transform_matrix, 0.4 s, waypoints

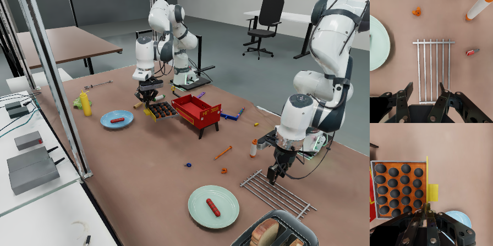R 576 -102 182, 4 -4 -100, 98 -17 5, 3. L 434 632 116, 1 0 -100, -100 -1 -1, 60. Camera 1126 908 806, -53 -65 -55, -78 63 0
right matrix: 0.176 0.983 0.045 0.576 0.984 -0.175 -0.037 -0.102 -0.029 0.051 -0.998 0.182; gripper: 0.003
left matrix: 0.014 -1.000 0.005 0.434 -1.000 -0.014 -0.001 0.632 0.001 -0.005 -1.000 0.116; gripper: 0.060

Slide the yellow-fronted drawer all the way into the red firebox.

right matrix: 0.073 0.997 0.008 0.558 0.997 -0.073 -0.007 -0.056 -0.006 0.009 -1.000 0.138; gripper: 0.000
left matrix: 0.013 -1.000 0.006 0.434 -1.000 -0.013 0.000 0.632 0.001 -0.006 -1.000 0.116
